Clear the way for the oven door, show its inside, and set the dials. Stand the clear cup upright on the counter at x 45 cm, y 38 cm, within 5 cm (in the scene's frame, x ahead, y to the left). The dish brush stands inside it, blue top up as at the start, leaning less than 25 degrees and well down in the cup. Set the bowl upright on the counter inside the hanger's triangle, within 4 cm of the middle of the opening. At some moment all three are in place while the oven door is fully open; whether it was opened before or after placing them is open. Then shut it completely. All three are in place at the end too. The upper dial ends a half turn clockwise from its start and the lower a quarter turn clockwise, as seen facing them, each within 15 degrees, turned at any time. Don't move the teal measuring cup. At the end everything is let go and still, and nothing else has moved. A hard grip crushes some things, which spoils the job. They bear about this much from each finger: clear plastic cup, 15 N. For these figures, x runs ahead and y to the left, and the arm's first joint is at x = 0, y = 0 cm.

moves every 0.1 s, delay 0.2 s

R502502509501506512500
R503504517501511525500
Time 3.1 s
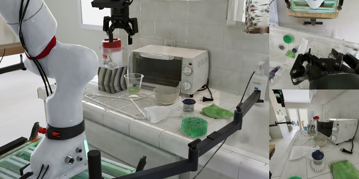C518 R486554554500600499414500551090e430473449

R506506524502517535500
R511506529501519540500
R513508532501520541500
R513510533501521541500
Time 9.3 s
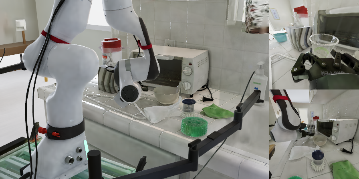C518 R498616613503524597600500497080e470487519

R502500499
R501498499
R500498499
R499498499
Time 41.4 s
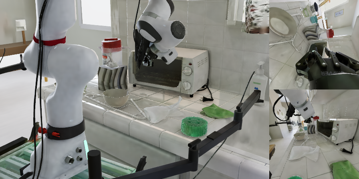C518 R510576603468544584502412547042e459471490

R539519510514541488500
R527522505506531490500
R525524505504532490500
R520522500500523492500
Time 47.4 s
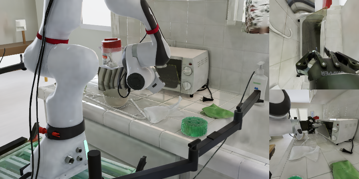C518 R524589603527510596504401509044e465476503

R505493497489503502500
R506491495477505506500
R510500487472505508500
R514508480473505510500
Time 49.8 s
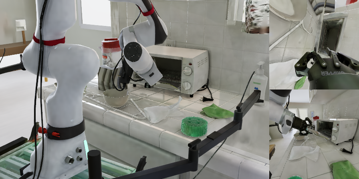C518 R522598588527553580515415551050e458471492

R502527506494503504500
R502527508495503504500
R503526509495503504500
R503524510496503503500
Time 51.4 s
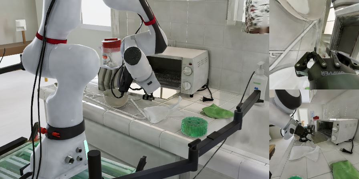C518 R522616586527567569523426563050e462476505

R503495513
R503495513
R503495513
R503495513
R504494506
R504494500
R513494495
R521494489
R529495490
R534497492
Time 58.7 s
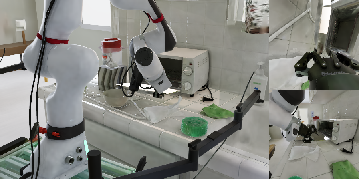C518 R533609587527561575522420557050e465476503

R513434521524497490500
R515443525523497490500
R518448529522497490500
R521456534518498491500
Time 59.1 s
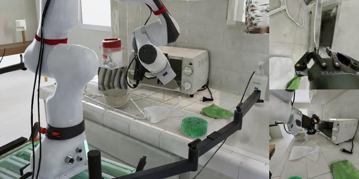C518 R538591595528541586515409538050e463473496

R526462539514499492500
R527472540510500494500
R527479539508500495500
R522487533507501497500
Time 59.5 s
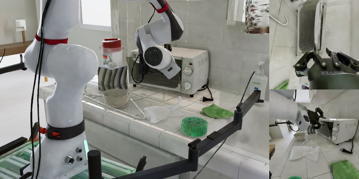C518 R542579604527526593509403524050e464474497

R518492528506501498500
R514495523505501499500
R513496521505501499500
R509496515504501499500
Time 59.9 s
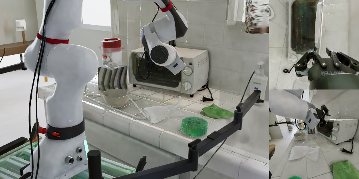C518 R548576612527522594506402521050e467476502

R507496510504501499500
R504495506504502499500
R504495506504502499500
R504494506504501499500
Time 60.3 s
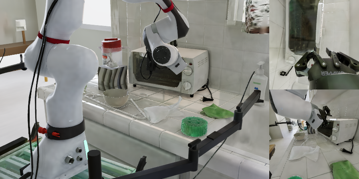C518 R549576615527521594505402520050e468478504

R504494506504501499500
R504494506504501499500
R504494506504501499500
R504494506504501499500
R504494506504501499500
R504494506504501499500
R504494506504501499500
R504494506504501499500
R498497491504502499500
R492499476504502499500
R498509464506505498491
R506516454508508496491
R516520451509510494486
R522524452509511493493
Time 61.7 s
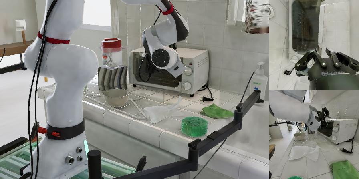C518 R548578613527521594507402520047e468478504

R526528456508512493487
R527530459508512492493
R520520471506509493495
R513509481504506494500
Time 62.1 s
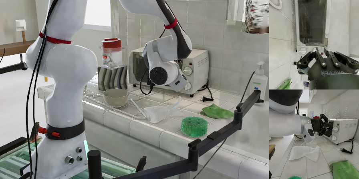C518 R554588599536514592507401512028e473480505

R508498490503504494500
R506491494503504494500
R506489494502503494500
R506490494502503495500
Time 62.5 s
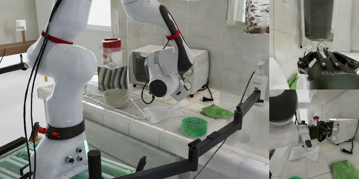C518 R557594594540511591506401509026e477483508

R504492494502503496500
R501494495501502497500
R498497496
R497498498
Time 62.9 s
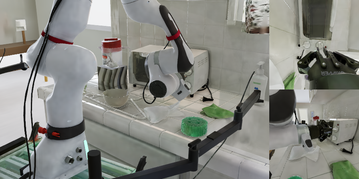C518 R559592594542508590502400508026e477483508

R497498499
R498497500
R498497501
R499498501
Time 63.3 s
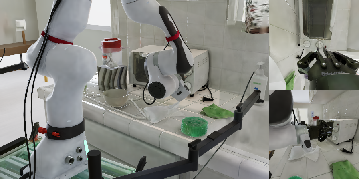C518 R559592593543507590501400507026e477483508

hold
hold
hold
hold
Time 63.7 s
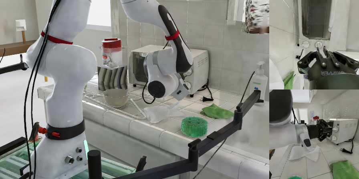C518 R558591593543507590501400507026e476483508

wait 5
R504503510
R508505520
R511505527500501501500
R513507531
R513509530
R513511527
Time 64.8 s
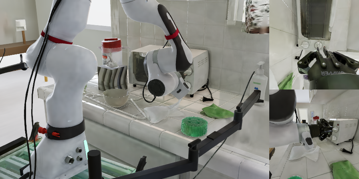C518 R559591596544507590501400507026e476483509

R511511520
R509510514
R506509510
R505508508
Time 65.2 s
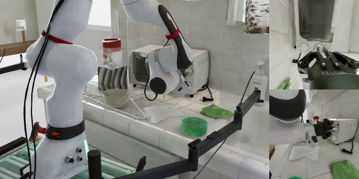C518 R561591601544507589500400508026e477485512

R504506506e509505501
R503504504e508504499
R503502501501500500474
R503500500500500500474
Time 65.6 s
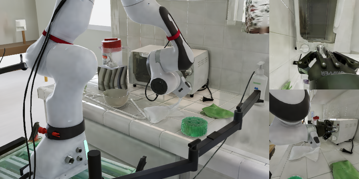C518 R562593604544508590502400508026e478487513

R501500501500500499477
R499500502500499499487
R498501503499499499492
R498501503499499499492
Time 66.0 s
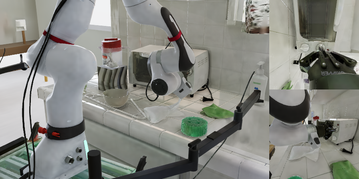C518 R563593603545507589503400507009e479487512

R498501503499499499492
R498501503
R498501503
R498501503
R498501503
R498501503
R498501503
R498501503
R498501503
R498501503510501520492
R498501503520502541492
R498501503528503557492
R498500503532504565492
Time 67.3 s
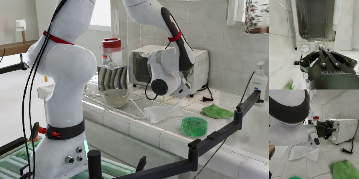C518 R563593603545507589512401501009e480487512

R498500503534504568492
R499499503534503570492
R499499502534503570492
R499499502535503571492
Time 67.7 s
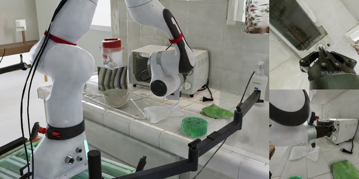C518 R563593603545506589568433470009e482487510

R500499502535504571492e512499484
R500499502535504572492e512500484
R501499501535503572492
R501499501535503571492
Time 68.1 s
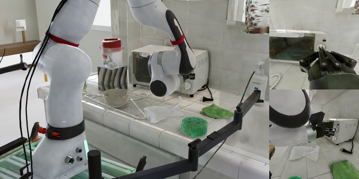C518 R562594603545506589589507455008e485487506

R502499501535504571492
R502499501535504572492
R502500501532504565492
R503500501529503558492
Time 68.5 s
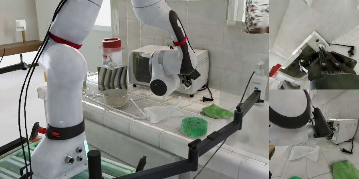C518 R562593604545507589554577467008e488487502

R503501500519502538492
R503501500510501521492
R503501500504500510492
R503502500502500505492
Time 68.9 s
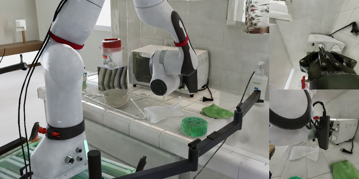C518 R562593604544506589505599491008e490487500

R503502500500499502516
R503502500500499501516
R503502500500499501515
R501500501500499500506
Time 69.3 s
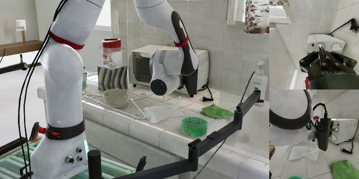C518 R562593604545506589499600493013e491487499

R500498502
R499498502
R499498502
R499498502
R499498502
R499498502
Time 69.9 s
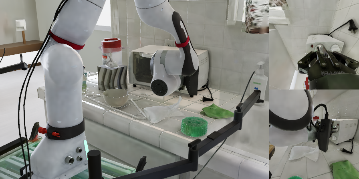C518 R563594603545507589498600493024e491488499

R499498502
R499498502
R499498502
R499498502
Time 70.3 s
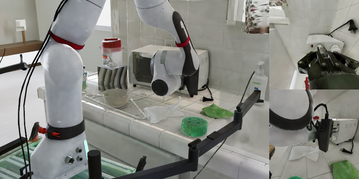C518 R563594603544507589498600493024e491488499

R499498502
R492498490
R486498479500499499500
R482503473491496486500
R480508467482493474500
R481511469474490461500
R482517472468489454500
R483522476464488450500
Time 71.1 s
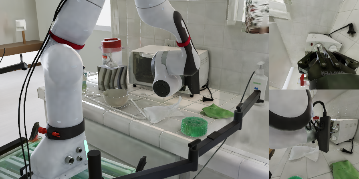C518 R561595601541509591513598485024e491487498

R484520483463487448500
R485518487462486447500
R487516489462486446500
R489515490462485446500
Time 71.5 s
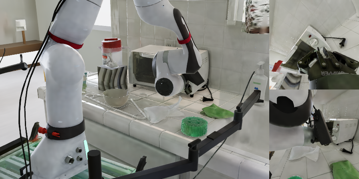C518 R560601596538519591554575462024e489486499

R492516489463486446500
R494510489474491462500
R494505489485496477500
R495501489493499489500
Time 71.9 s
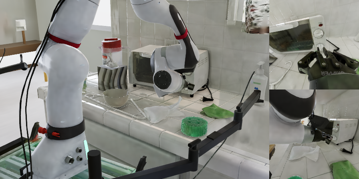C518 R558607595538533586589513456024e485485503

R497500488496501494500
R497500488497502496500
R496500489498502497500
R494499491
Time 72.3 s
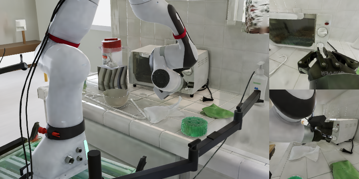C518 R558608595539535585591497459024e484485504

R493498493
R494497495
R496496497
R498497499
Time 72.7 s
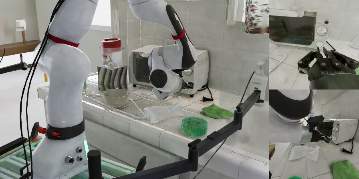C518 R558609593541536584591495458024e483485504

R500499500
hold
R501501501
R501501501
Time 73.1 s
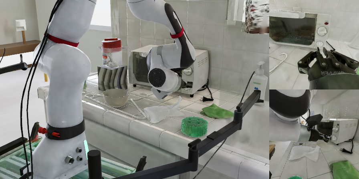C518 R557608592541536584591495458024e482484503

R501501502
R501501501
R501502501
R501502501
R501503500
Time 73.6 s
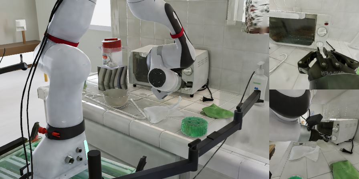C518 R557607593541535584591495458024e482484503

R506506510
R510509519
R514511525
R515513529
R515514527
R514514524
R511511517
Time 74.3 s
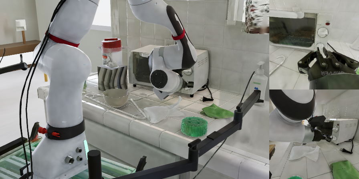C518 R559609598541534585591495458024e485486506

R508509512497501501500
R506506507497501501500
R504504506497501501500
R503504505
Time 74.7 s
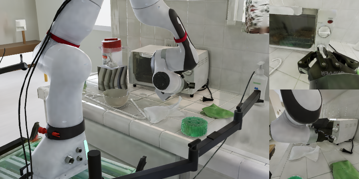C518 R561611602541533585591495458024e487490509

R503504504
R502503504498500501476
R501503504499500501476
R501502502500500501480
